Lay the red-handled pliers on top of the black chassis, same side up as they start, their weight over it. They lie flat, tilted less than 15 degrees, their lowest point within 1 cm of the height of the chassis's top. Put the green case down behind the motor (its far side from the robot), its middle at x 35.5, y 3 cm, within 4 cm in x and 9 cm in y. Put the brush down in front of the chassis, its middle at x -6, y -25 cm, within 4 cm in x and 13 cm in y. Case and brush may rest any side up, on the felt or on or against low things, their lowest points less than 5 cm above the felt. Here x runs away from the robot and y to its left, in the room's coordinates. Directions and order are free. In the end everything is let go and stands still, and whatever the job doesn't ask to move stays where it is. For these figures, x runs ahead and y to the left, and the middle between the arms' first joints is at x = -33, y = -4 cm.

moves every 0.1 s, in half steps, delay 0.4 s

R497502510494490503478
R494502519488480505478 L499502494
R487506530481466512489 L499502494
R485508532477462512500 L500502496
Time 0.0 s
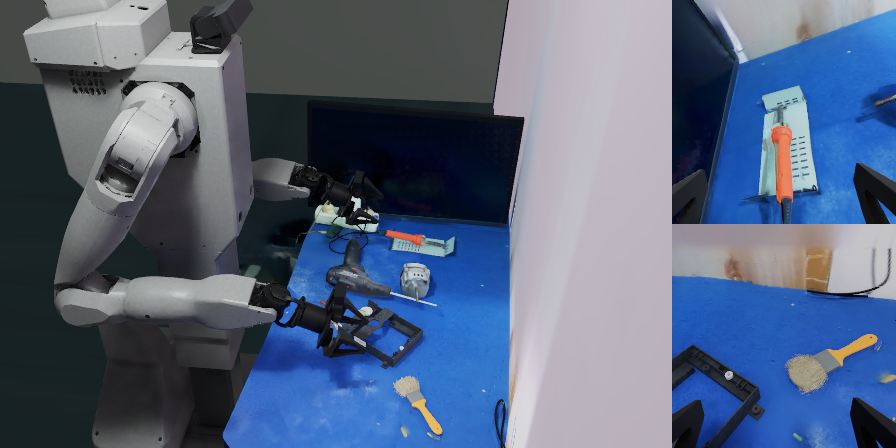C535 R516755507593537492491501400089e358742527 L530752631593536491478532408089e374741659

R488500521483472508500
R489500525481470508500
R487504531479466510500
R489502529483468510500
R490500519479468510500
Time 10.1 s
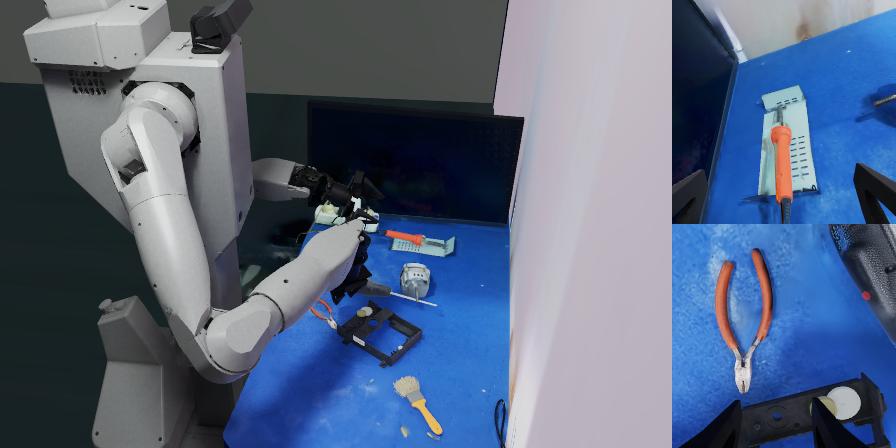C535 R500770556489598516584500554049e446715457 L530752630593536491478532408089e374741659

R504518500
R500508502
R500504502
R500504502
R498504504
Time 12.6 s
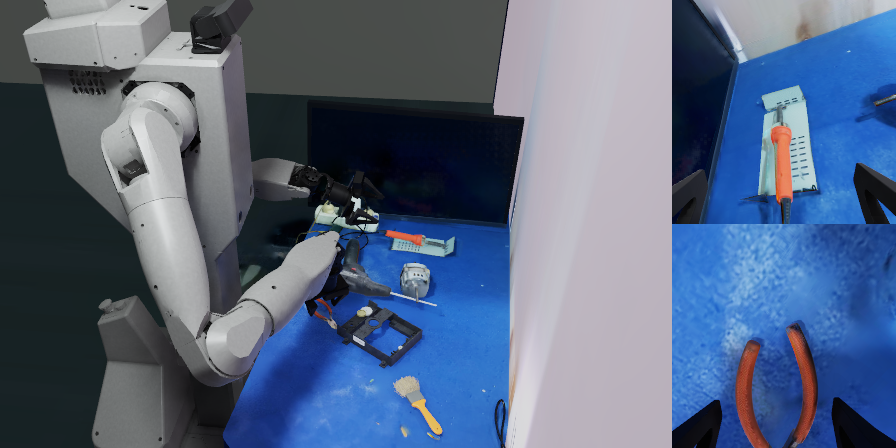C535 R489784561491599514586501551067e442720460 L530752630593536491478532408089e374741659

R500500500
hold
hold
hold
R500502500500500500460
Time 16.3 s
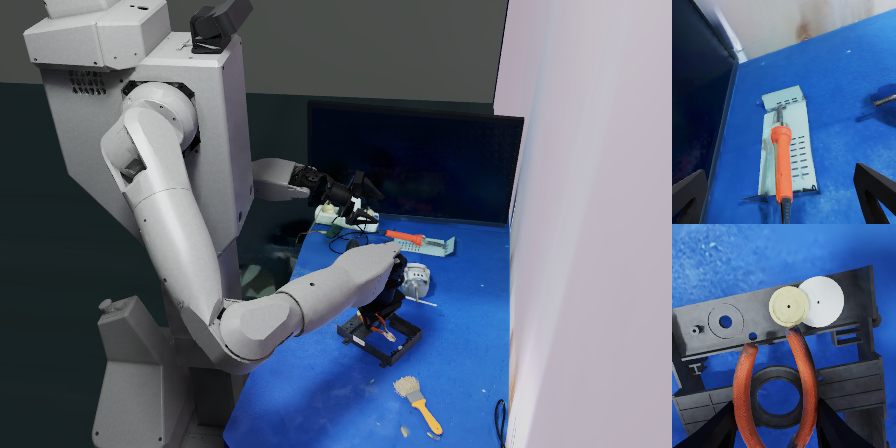C535 R522777541489598514579501561047e454708456 L530752630593536491478532408089e374741659

hold
hold
hold
R500500500500500500516
R500500500500500500516
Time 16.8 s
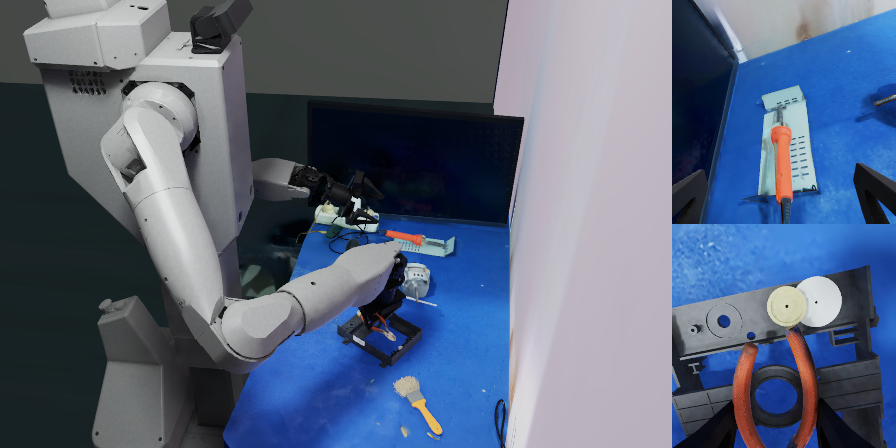C535 R522776541489598514579501561047e455708456 L530752630593536491478532408089e374741659

R500500500500500500514
hold
hold
hold
hold
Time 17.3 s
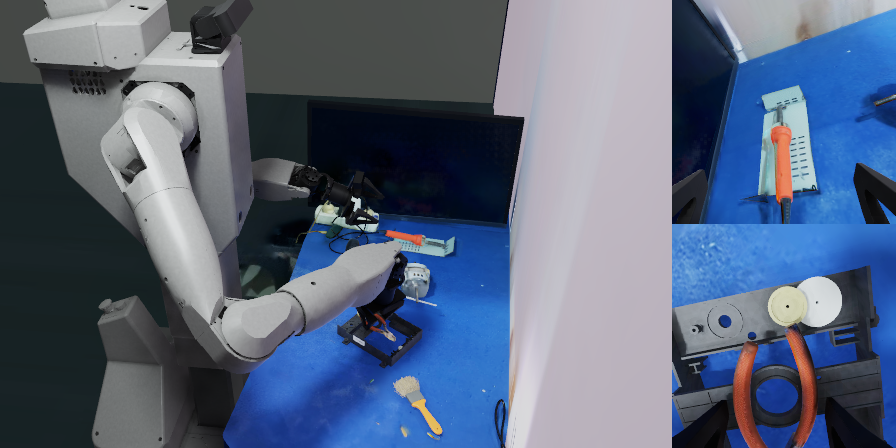C535 R522776541488598514579501561060e455708456 L530752630593536491478532408089e374741659

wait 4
R500478500
R500458500
R511442473498502498500
R530434439495506494500
R544458401493512493500
R548484382491514493500
R545500377489516495500
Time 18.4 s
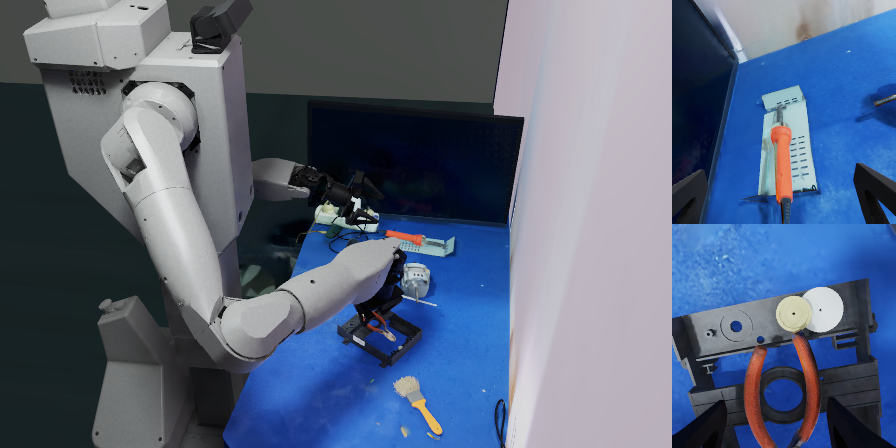C535 R521772541487598514579502561061e454706454 L530752630593536491478532408089e374741659

R542506379489516495500
R544500381491514493500
R548498380491514493500
R548500380489514493500
R546504385491514493500
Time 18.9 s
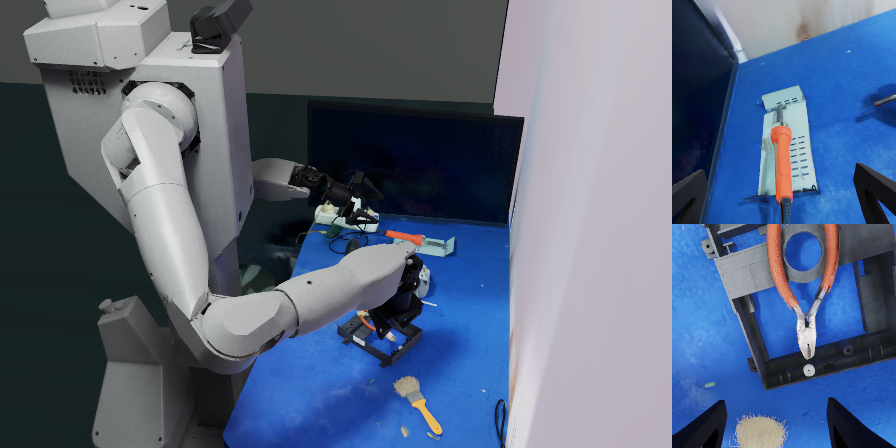C535 R531765518493599508585502553061e451698446 L530752630593536491478532408089e374741659

R535524412493510495500
R523542435494508497500
R511542469
R502536496
R499522506
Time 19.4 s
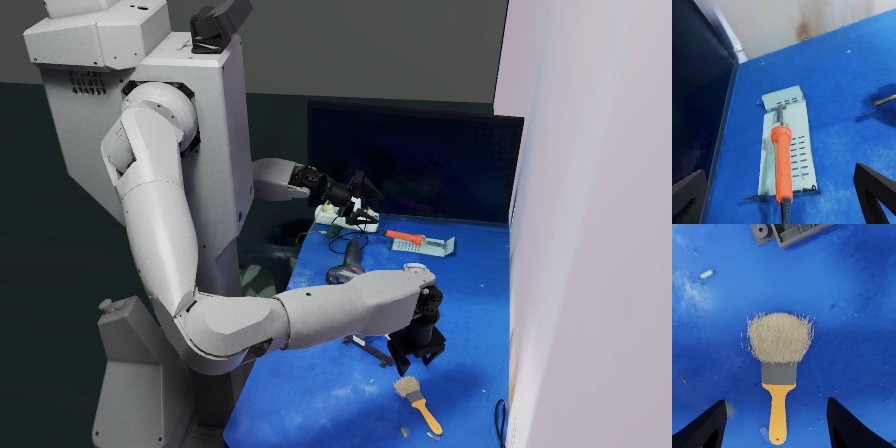C535 R541766490498600502590501543061e447693441 L530752630593536491478532408089e374741659

R501508506
hold
hold
R504500498
R504500498
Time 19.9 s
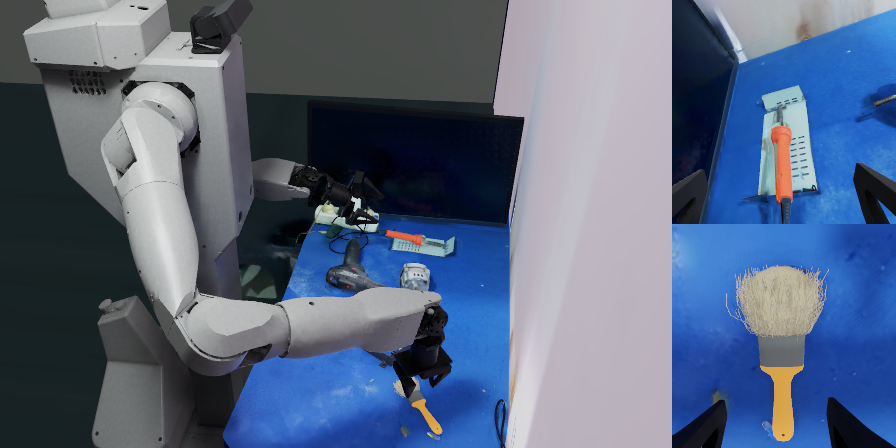C535 R544773484499600500591501540061e447694442 L530752630593536491478532408089e374741659

hold
hold
hold
R499510506
R497518514500498500500
R494534519
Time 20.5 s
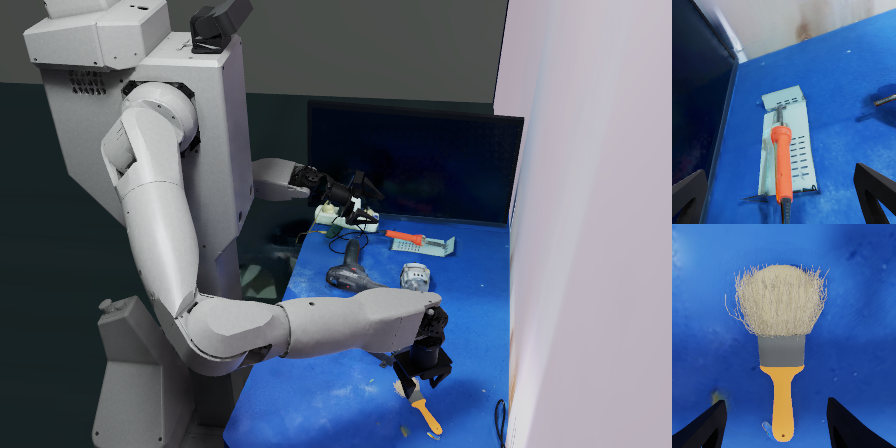C535 R544773484499600499591501540061e447695442 L530752630593536491478532408089e374741659

R492546521502496502500
R491548511
R492540505
R496526500
R498518502
R500510502
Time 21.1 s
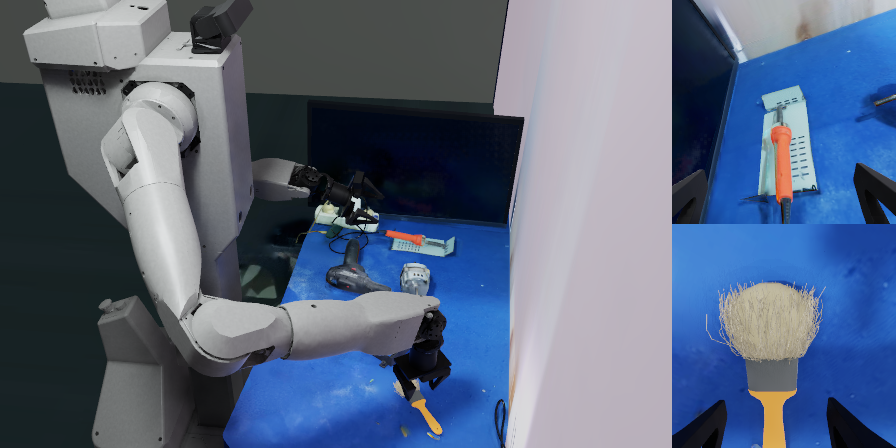C535 R544779487500600500591500542061e448697444 L530752630593536491478532408089e374741659

R498506502
R498504502
hold
hold
hold
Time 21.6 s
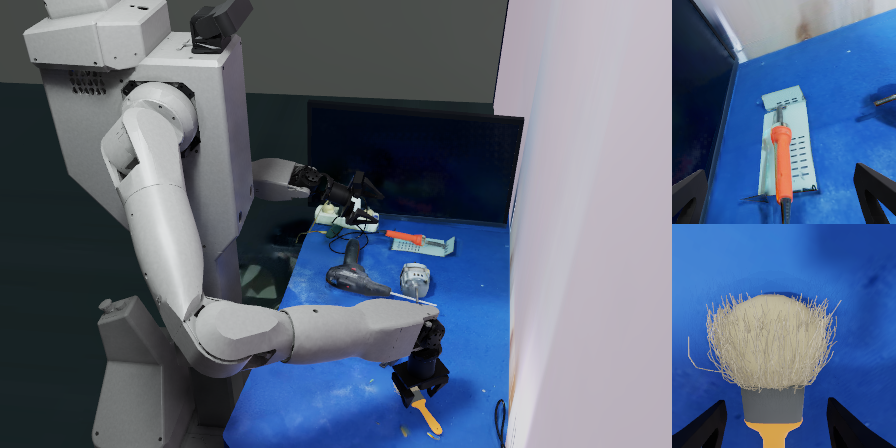C535 R544784487500600500591500542061e448699445 L530752630593536491478532408089e374741659

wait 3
R500500500500500500460
R500500500500500500460
R500500500500500500460
R500500500500500500470
R500500500500500500471
R500500500500500500471
hold
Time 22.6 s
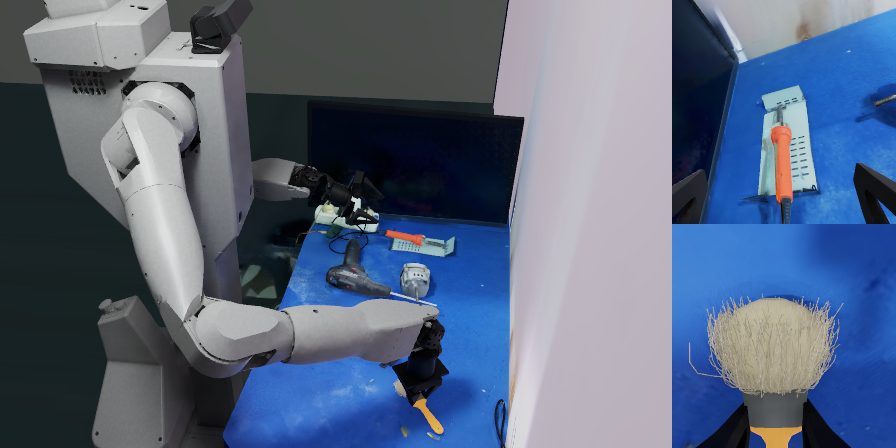C535 R543784487500600500591500542030e448699445 L530752630593536491478532408089e374741659

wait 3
R500478500
R500456500
R492418503
R492386499
R454402507
R417436517
R378480525
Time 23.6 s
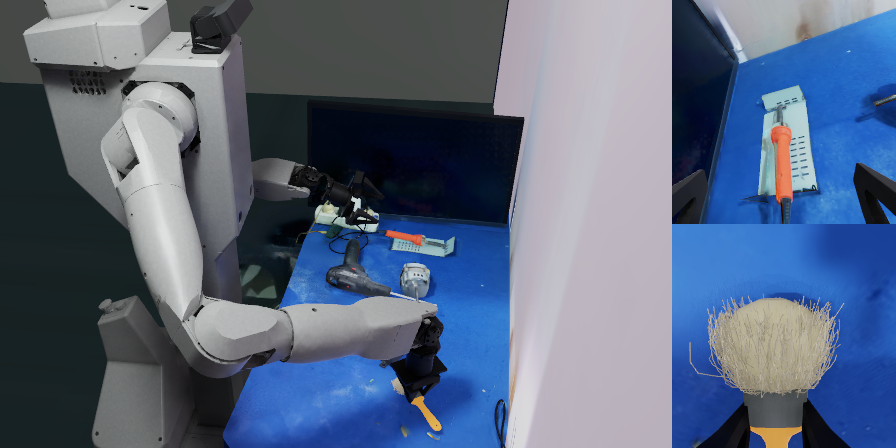C535 R542781488498600500590502543030e447698444 L530752630593536491478532408089e374741659

R362506526
R366506526e420484468
R374498527e423482472
R374498527
R364502528
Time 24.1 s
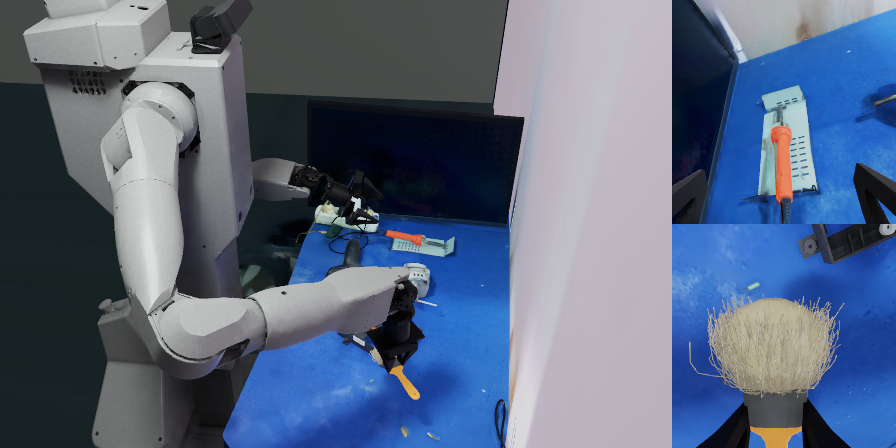C535 R526764492501600500590499543030e437689435 L530752630593536491478532408089e374741659

R372500525
R378496527
R380496527
R378500527
R406526520
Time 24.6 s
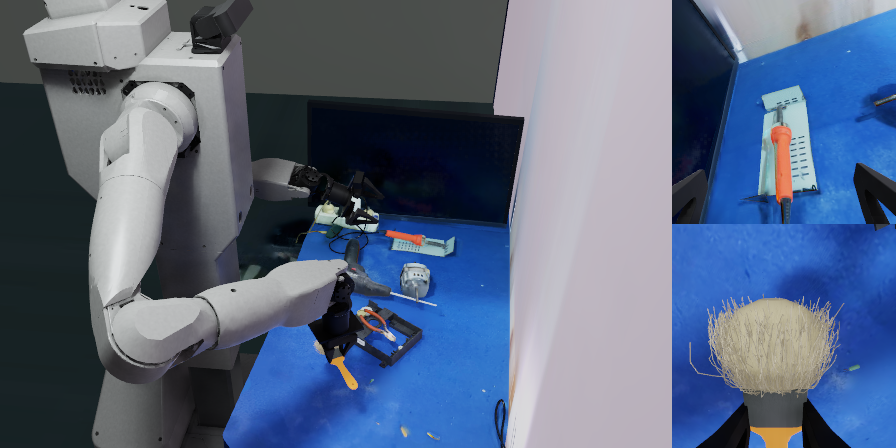C535 R495764500500600501590500543030e419683428 L530752630593536491478532408089e374741659

R435548513
R474560505
R490560503
R500556502e497538514
R502550502e497538512
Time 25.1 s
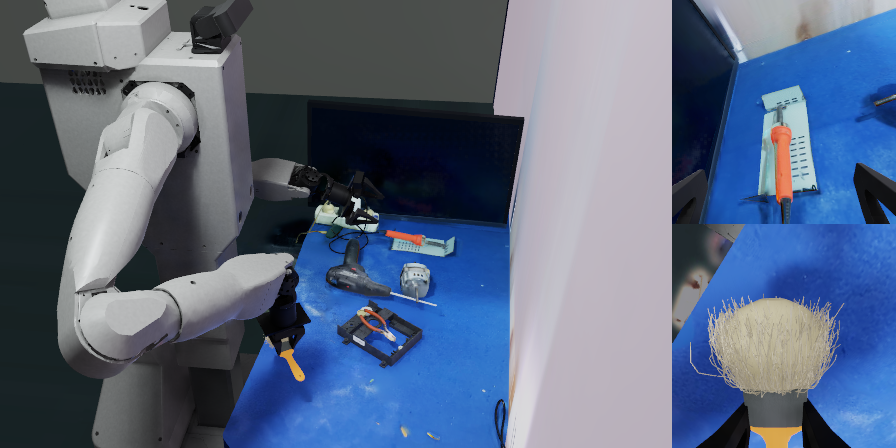C535 R469767507500600500590500543030e408677425 L530752630593536491478532408089e374741659

R492542505
R486534503
R498514502
R504502500
R506498499
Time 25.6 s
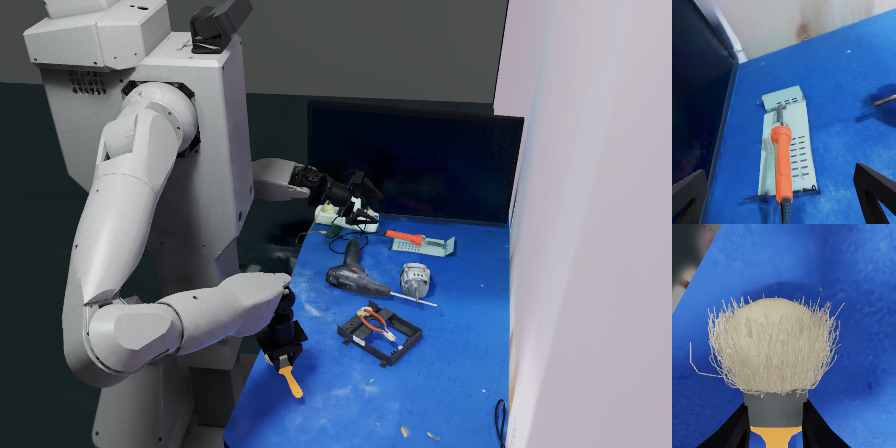C535 R468781507500600500591500542030e407684427 L530752630593536491478532408089e374741659

R506498499
R506498499
R504498500
R504498498
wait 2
R500500500500500500520
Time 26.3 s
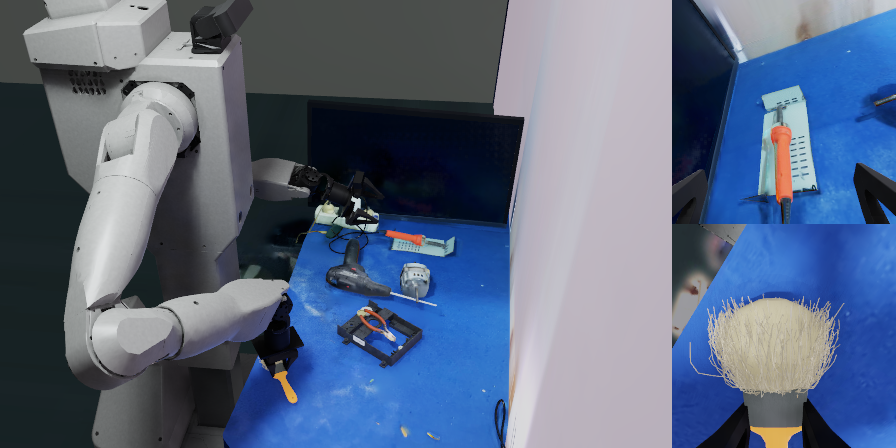C535 R466784507499600500590501543030e407686428 L530752630593536491478532408089e374741659

R500500500500500500520
R500500500500500500518
hold
hold
hold
hold
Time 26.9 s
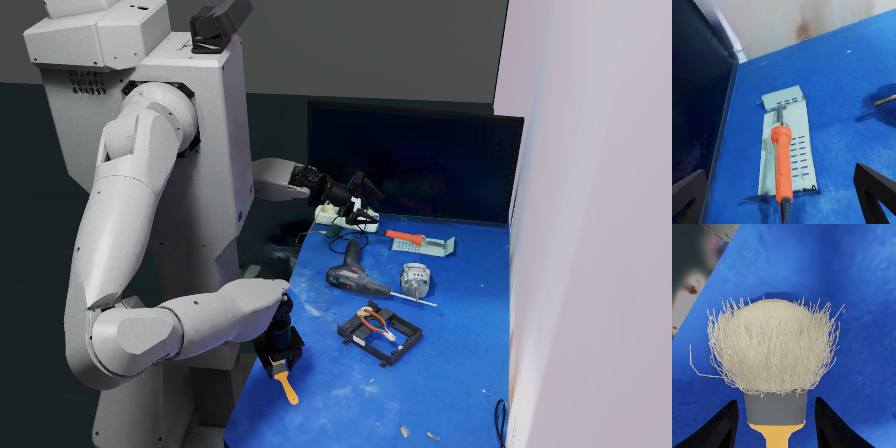C535 R466784507499600500591501543048e407686428 L530752630593536491478532408089e374741659

R500486500
R500472500
R500442500
R498420498
R498416498
R498422498
R496444498
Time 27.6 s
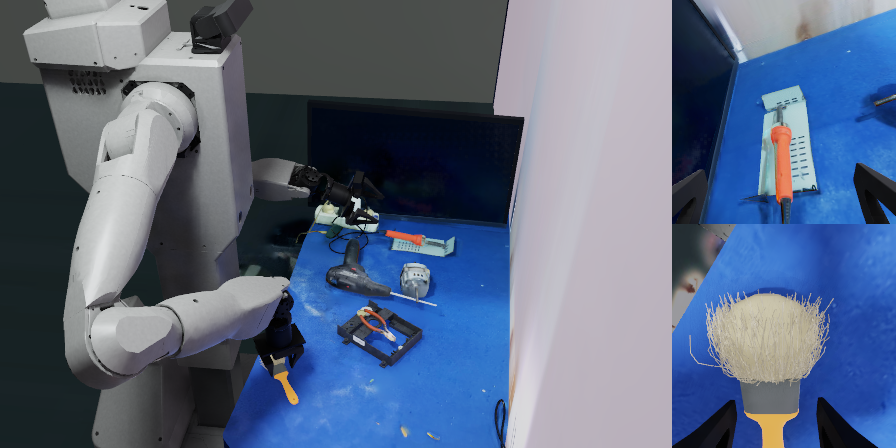C535 R467781507500600500590500543049e407684427 L530752630593536491478532408089e374741659

R496460500
R496480500
R494492501
R494498503
R494498501
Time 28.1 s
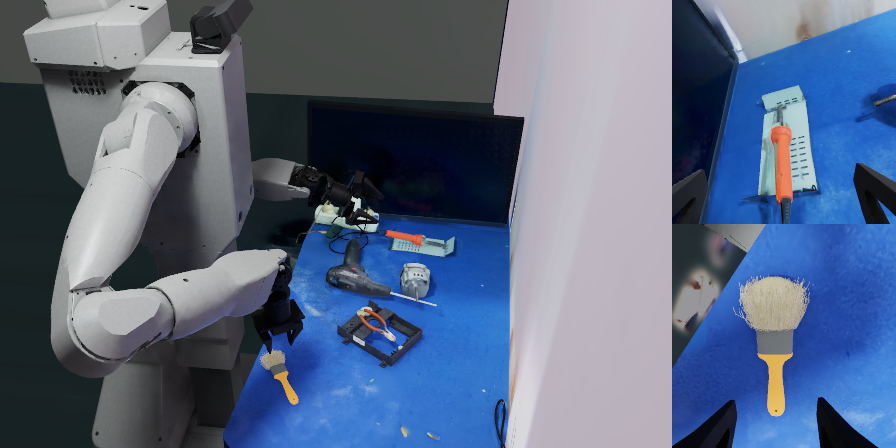C535 R467763507500600500590500543049e406676424 L530752630593536491478532408089e374741659

R496498500
R496498500
hold
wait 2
L500498498502502500500e500500502
L499494488504508498500e500498504
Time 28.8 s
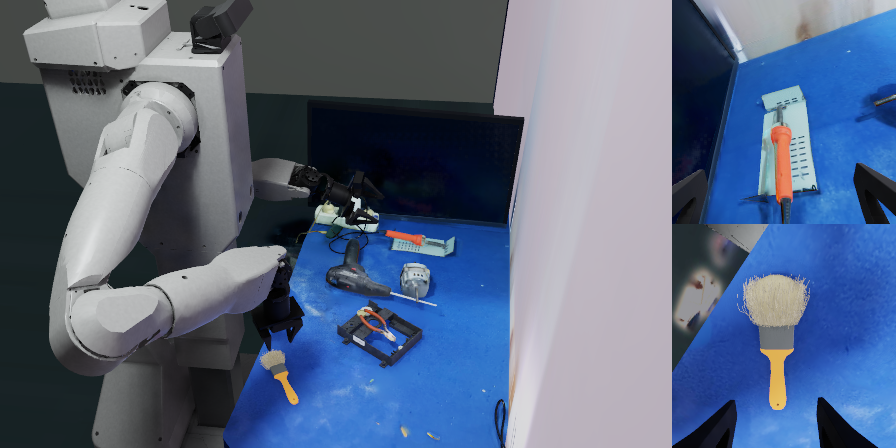C535 R467762507500600500590500543049e406675424 L530752630593536491478532408089e374741659

L497490472510516495500e501498508
L494488460515526494500e501498512
L489486449519534494500e502496516
L482484444525538493500e502496520
L471492435530544495500e502494524
L463502433536548498500e505494526
L454514441542550502500e505492528
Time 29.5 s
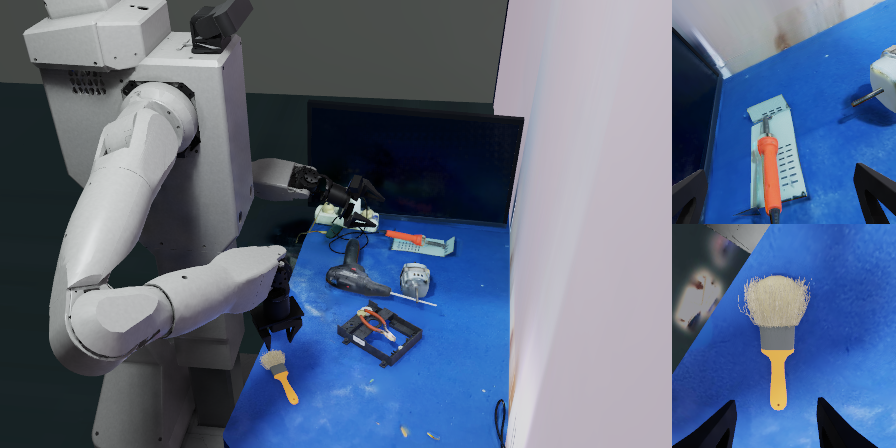C535 R467762507500600500590500543049e406674424 L529751624592535481467541415089e374741661

L447526451547552503500e505492530
L440536464551552507500e505492532
L436546485557548510500e505490532
L434550503562544512500e505490532
L436550525564540513500e505490530
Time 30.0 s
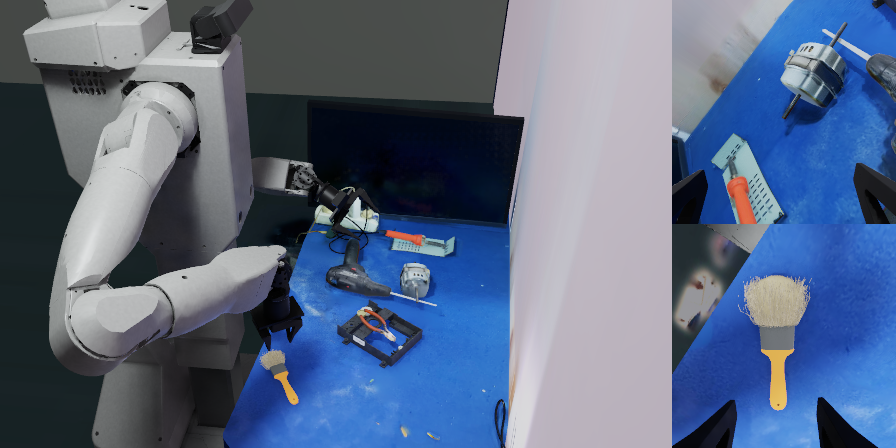C535 R467762507500600500590500543049e406674424 L520753608578545457438562453089e375739666

L439548547566536515500e505490530
L447540566566530515500e505490530
L452528577564524515500e505490530
L459516585562518514500e505490528
L465504586560514512500e504490524
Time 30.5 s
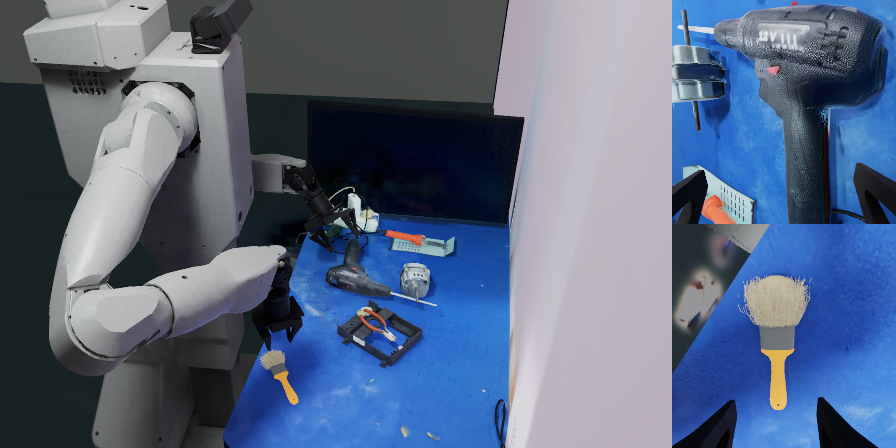C535 R467762507500600500590500543049e406674424 L503766608552577463423561518089e376737673

L472494581553510511500e504492522
L477486571545506507500e504492518
L484482560537504504500e502492516
L488484543526502503500e501494512
L493490525516500502500e503496508
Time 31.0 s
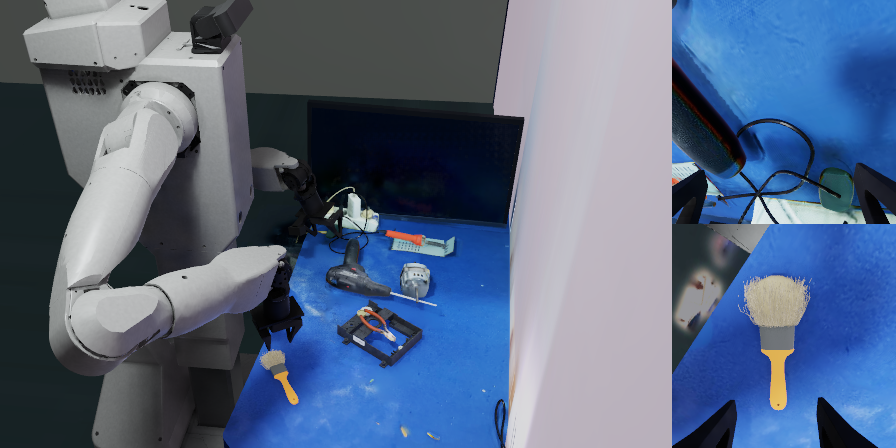C535 R467762507500600500590500543049e406674424 L492772629537593505423527557089e378735679

L497496508506500501500e500498504
hold
hold
hold
hold
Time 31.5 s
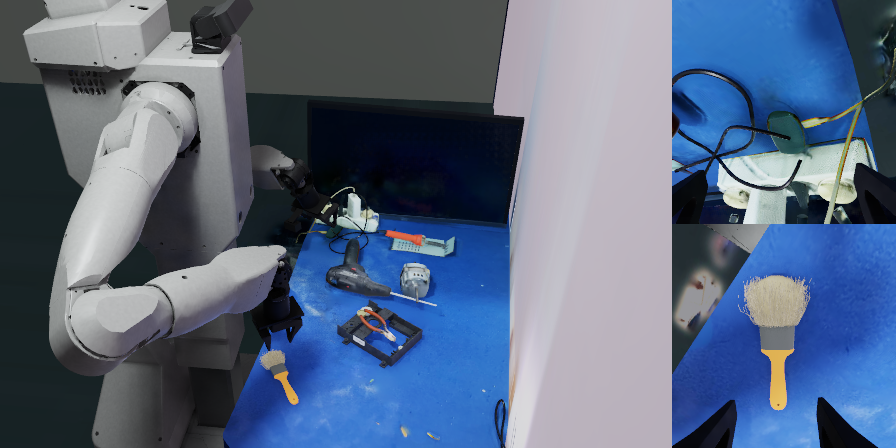C535 R467762507500600500590500543049e406674424 L488770641533590528423509563089e379734681

L508508503498496502461
L517518506494490503461
L535534512490480505475
L544548516487472509495
L535542523491478509500e527530455
L521530530497486508500e515516474
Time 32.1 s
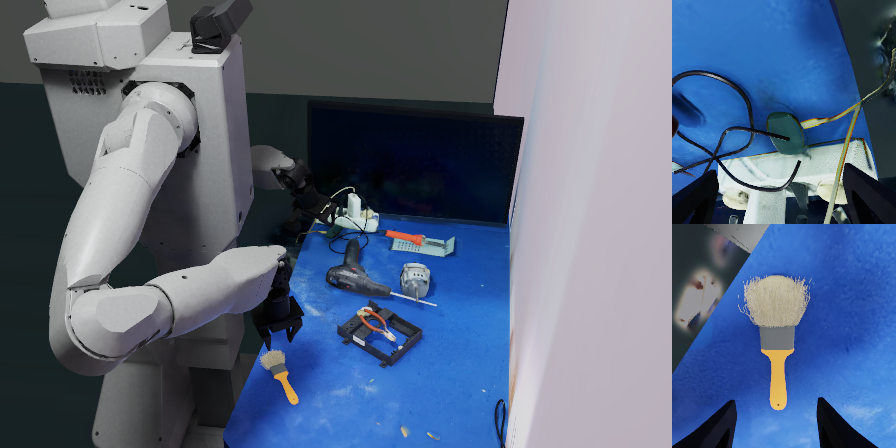C535 R467762507500600500590500543049e406674424 L489770641532591527422508563065e379735681

L503518526499494506500
L498514520501496506500
L497506510
L498502504
L498504500
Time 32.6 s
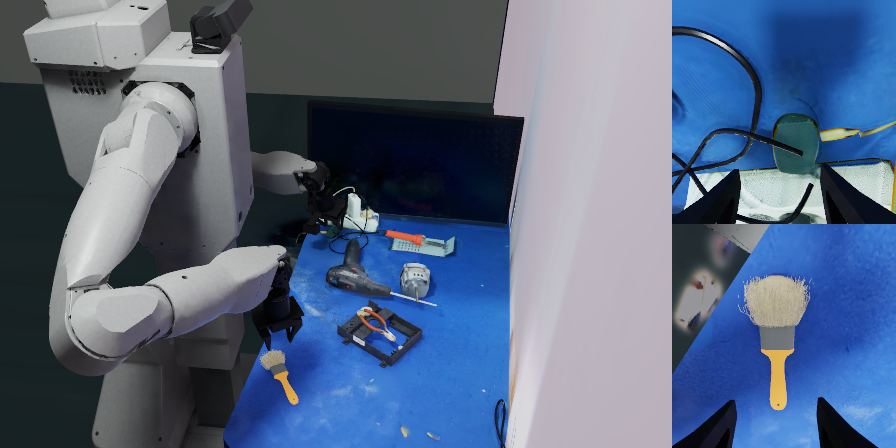C535 R467762507500600500590500543049e406674424 L496778647522594526413507549048e385740673

L498504502
hold
hold
hold
L500504504
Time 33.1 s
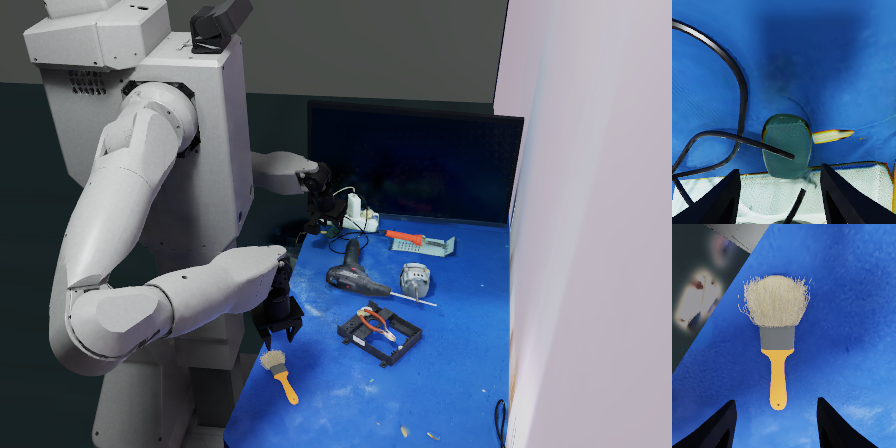C535 R467762507500600500590500543049e406674424 L496779648520594526412505548048e385740673

L503508508502500502500
L501508508
L503510508502500502500
L503510508502498504500
L503508508
L505506506
L505508506
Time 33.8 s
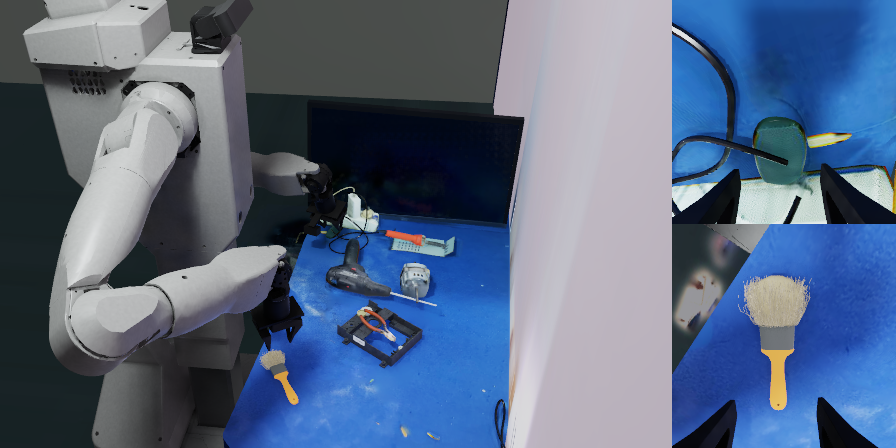C535 R467762507500600500590500543049e406674424 L496781650518594527412503547048e385740674

L505508506
L505510506
L504510504
L502512502
L502510502
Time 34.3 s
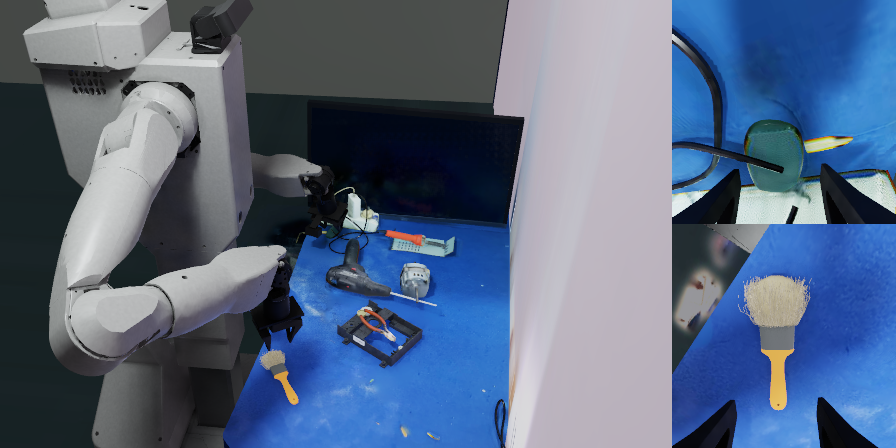C535 R467762507500600500590500543049e406674424 L496783652516594529412501547048e386741674

L502510500
L500500500
hold
hold
hold
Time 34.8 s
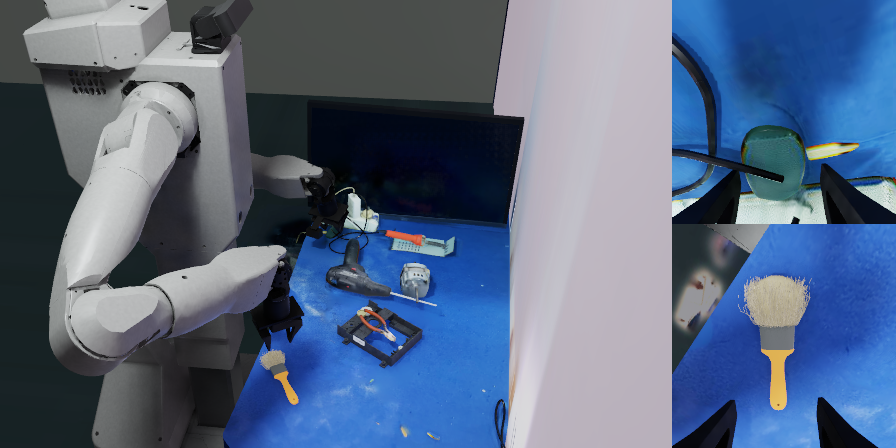C535 R467762507500600500590500543049e406674424 L496785652516594529412501547048e386741674

L502500500500500500461
L502500500500500500461
L502500500500500500474
L500502498500500500481
L500502498500500500481
L500500500500500500481
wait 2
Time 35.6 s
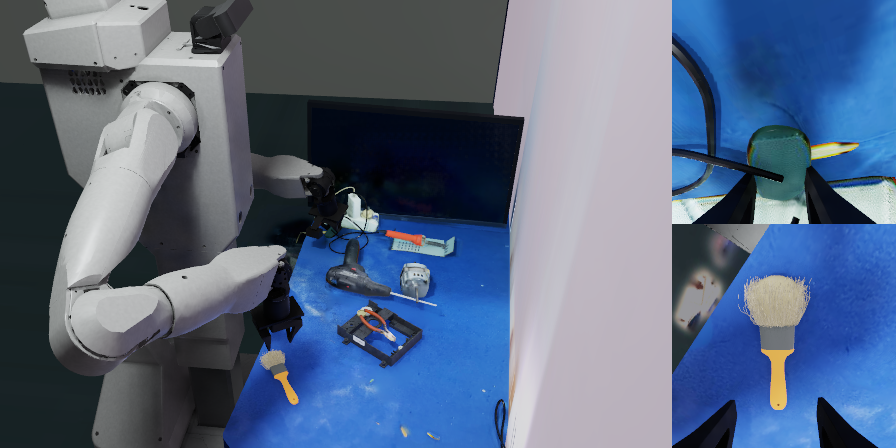C535 R467762507500600500590500543049e406674424 L496785652516594529412501547029e386741674

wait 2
L498498496
L495496492
L492492485
L488488477
L478484482
L473482491
L467478495500500498490
L463476496500502498490
L476460478495508492490
L488448465491512487490
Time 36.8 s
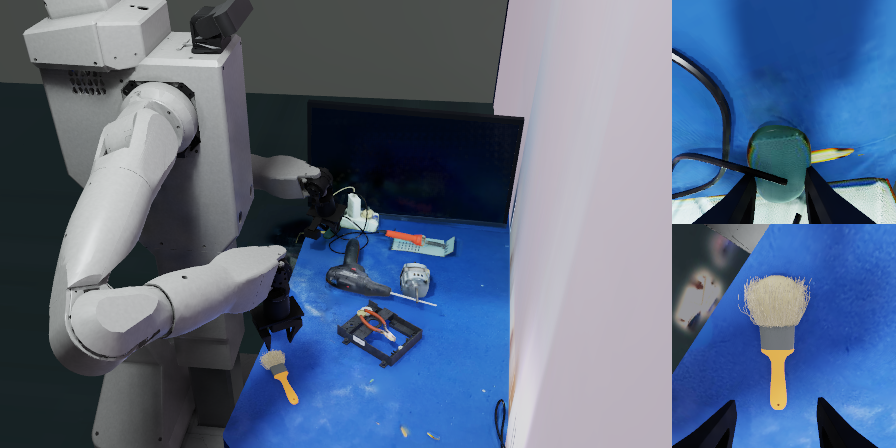C535 R467762507500600500590500543049e406674424 L495783649517594528412502547029e385740673

L511432436484522478490
L524426417479530474490e490494505
L533424408477532472490e504500502
L537426412479530472490
L557442414486522477490
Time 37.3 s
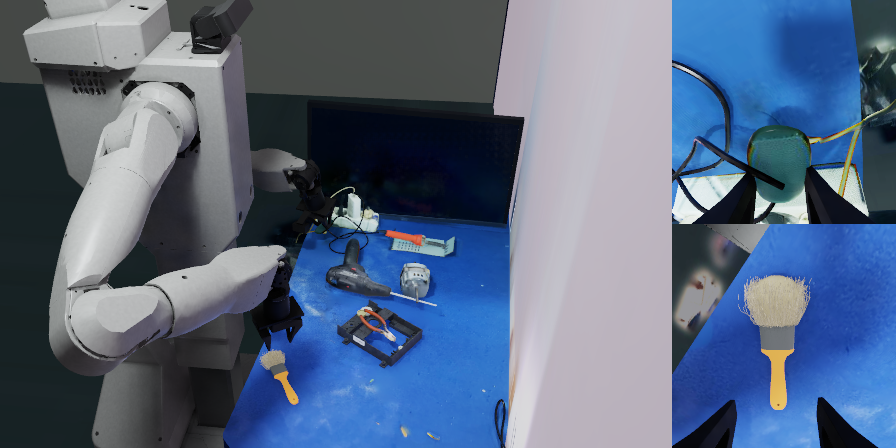C535 R467762507500600500590500543049e406674424 L490775644525594523415510552029e379738675

L574454418490516485490
L599470423493508491490
L611480428497502494490
L617488425e630550416
L626490416e637544409
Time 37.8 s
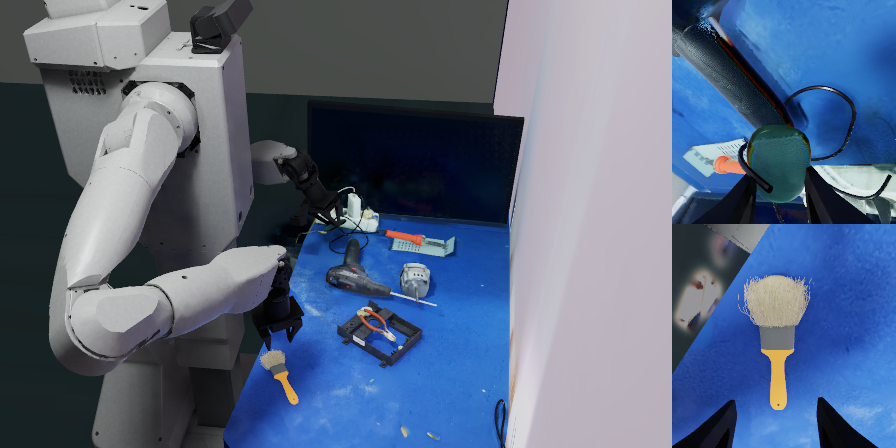C535 R467762507500600500590500543049e406674424 L499760622547588499435536567029e383739674

L636488411498498496490e645536402
L641486409e648526398
L645486406e650516396
L647484404500498498490e648506396
L647484402e646496394
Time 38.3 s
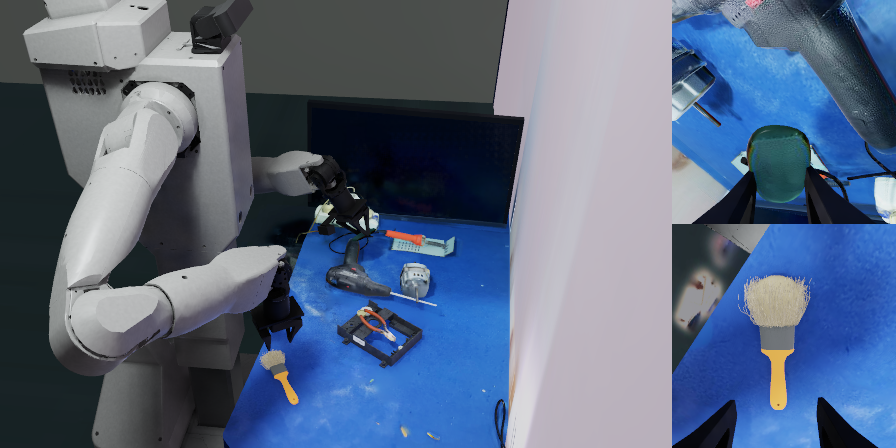C535 R467762507500600500590500543049e406674424 L520758608549587496437538568029e406748661

L646484400e642486397
L644484400500498498490e638476397
L642484401e633468402
L639484403e629460408
L635486405498498500490e624452415
